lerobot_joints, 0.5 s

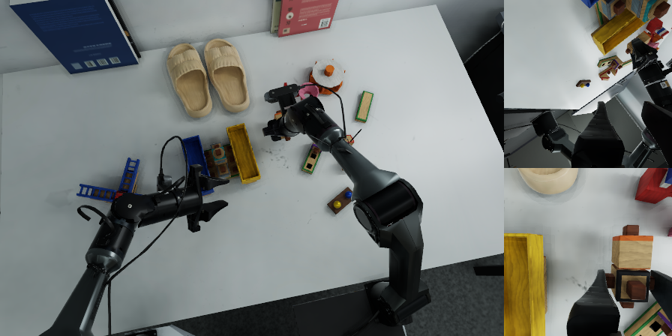R joints 17 125 -99 -1 52 13, 472 -154 53, 25 3 -97, 10 -100 0, 53. L joints -18 89 -58 -63 49 -41, 300 42 180, 18 -78 -60, 80 -24 55, 47. Camera 118 13 930, 29 -6 -96, -19 -98 0
{"right_j1.pos": 17.2, "right_j2.pos": 125.0, "right_j3.pos": -98.7, "right_j4.pos": -1.5, "right_j5.pos": 51.6, "right_j6.pos": 13.2, "right_grip.pos": 53, "left_j1.pos": -18.1, "left_j2.pos": 89.3, "left_j3.pos": -58.4, "left_j4.pos": -63.5, "left_j5.pos": 48.7, "left_j6.pos": -41.1, "left_grip.pos": 47}

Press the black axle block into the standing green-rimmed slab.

{"right_j1.pos": 19.9, "right_j2.pos": 125.8, "right_j3.pos": -99.1, "right_j4.pos": -5.5, "right_j5.pos": 52.8, "right_j6.pos": 28.4, "right_grip.pos": 40, "left_j1.pos": -18.1, "left_j2.pos": 89.3, "left_j3.pos": -58.4, "left_j4.pos": -63.5, "left_j5.pos": 48.7, "left_j6.pos": -41.1, "left_grip.pos": 47}
